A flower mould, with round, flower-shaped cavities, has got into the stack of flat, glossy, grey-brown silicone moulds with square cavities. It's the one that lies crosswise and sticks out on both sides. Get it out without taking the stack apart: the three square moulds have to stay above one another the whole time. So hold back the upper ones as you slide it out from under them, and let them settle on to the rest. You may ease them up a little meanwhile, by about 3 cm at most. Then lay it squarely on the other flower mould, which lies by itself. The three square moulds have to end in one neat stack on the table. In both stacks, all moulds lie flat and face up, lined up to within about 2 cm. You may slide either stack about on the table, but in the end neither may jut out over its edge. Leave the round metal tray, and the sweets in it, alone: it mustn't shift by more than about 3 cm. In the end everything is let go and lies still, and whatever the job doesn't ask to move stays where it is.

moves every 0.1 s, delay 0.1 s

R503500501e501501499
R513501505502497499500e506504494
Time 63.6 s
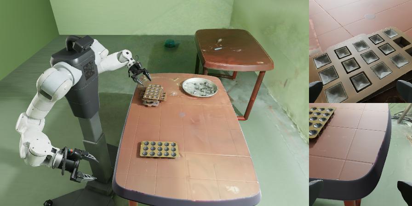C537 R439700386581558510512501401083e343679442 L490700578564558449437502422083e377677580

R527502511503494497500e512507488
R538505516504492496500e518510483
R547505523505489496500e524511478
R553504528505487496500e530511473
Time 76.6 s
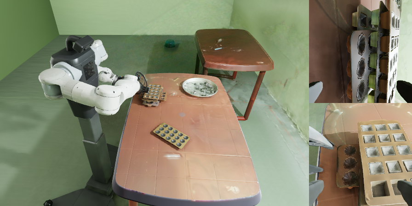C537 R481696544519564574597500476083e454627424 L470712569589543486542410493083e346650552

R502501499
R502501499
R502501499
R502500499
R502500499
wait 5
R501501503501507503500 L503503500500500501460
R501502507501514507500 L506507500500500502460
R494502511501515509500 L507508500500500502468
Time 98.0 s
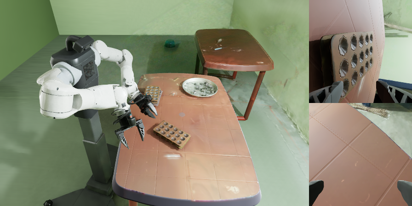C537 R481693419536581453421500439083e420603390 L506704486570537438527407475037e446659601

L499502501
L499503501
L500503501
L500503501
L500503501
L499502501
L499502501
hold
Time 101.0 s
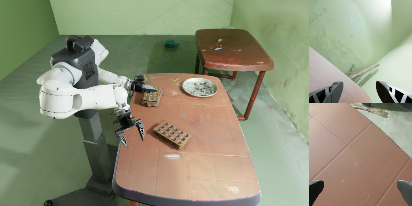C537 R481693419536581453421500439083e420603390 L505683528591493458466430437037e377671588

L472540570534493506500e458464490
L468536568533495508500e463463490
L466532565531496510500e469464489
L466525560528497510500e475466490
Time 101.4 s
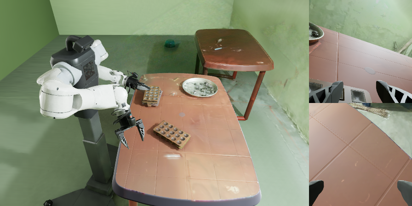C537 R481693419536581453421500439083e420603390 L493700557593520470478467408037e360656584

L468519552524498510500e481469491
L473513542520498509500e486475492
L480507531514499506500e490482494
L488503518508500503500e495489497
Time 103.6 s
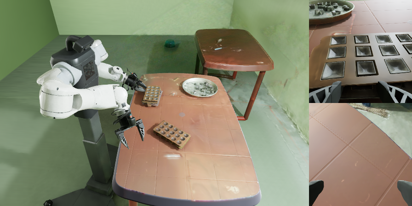C537 R481693419536581453421500439083e420603390 L487714578588543482480500402037e358655581

L493495501500500500540
L491492502500500500540
L491490502500500500531e491494488
L492488501500501500512e491496486
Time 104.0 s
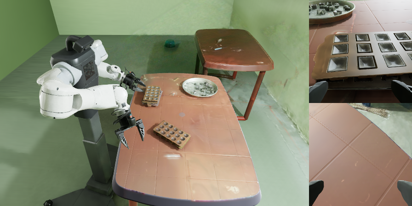C537 R481693419536581453421500439083e420603390 L483712579588544482480500402075e355652579

L493487501
L493488502
L493488502
L493487501e492498484
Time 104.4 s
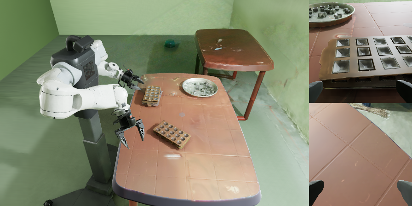C537 R481693419536581453421500439083e420603390 L480708580588544482480499402082e352649575

L496492500e495502486
L501496500
L501499499
hold
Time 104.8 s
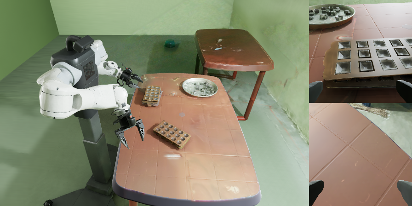C537 R481693419536581453421500439083e420603390 L478705580588544482480500402082e350649572

hold
hold
hold
hold
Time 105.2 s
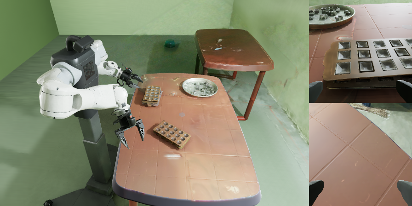C537 R481693419536581453421500439083e420603390 L478705580588544482480500402082e350649572

hold
hold
hold
hold
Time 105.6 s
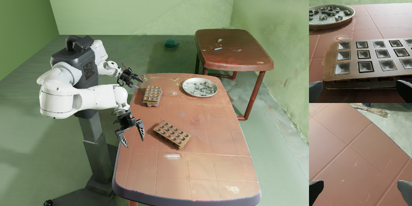C537 R481693419536581453421500439083e420603390 L478705580588544482480500402082e350649572

hold
hold
hold
hold
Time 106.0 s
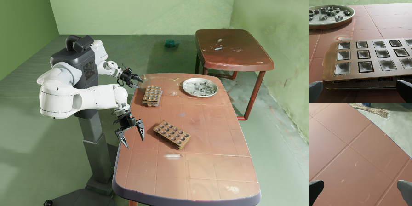C537 R481693419536581453421500439083e420603390 L478705580588544482480500402082e350649572

done
